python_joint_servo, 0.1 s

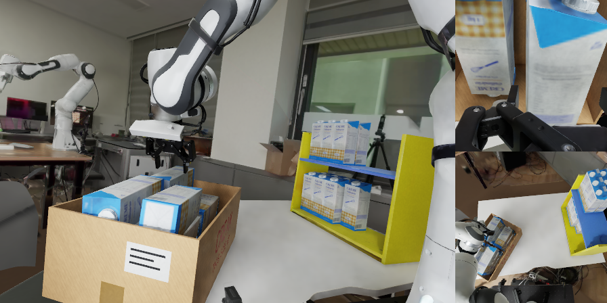R joints 51 26 -19 -113 -21 147 78, 575 327 229, 33 -18 -93, 46 89 -1, 87. Camera -176 382 359, 96 -29 -7, -28 -95 12
arm.servo_j([0.897, 0.459, -0.323, -1.967, -0.359, 2.564, 1.368])
arm.gripper.move(0.087)

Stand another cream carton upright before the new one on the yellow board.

arm.servo_j([0.879, 0.522, -0.317, -1.938, -0.347, 2.609, 1.348])
